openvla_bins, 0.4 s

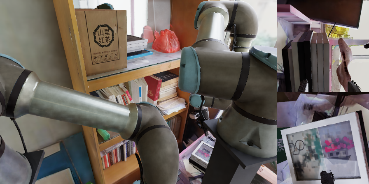R 422 258 963, 27 95 18, -49 -2 87, 0. L 226 474 878, 83 -27 49, 0 -88 -48, 52. Camera 967, 0 -87 -49

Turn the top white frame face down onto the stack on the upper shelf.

162 155 163 99 125 94 0 181 116 145 127 159 145 130
